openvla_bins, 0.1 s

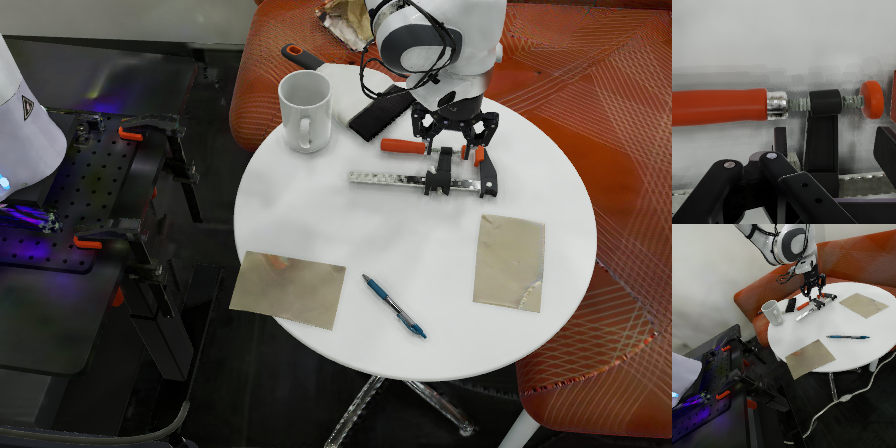R 194 -127 1171, 1 56 83, 98 16 -12, 60. Camera 931, 0 -57 -82

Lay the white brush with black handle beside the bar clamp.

125 117 133 128 123 121 184
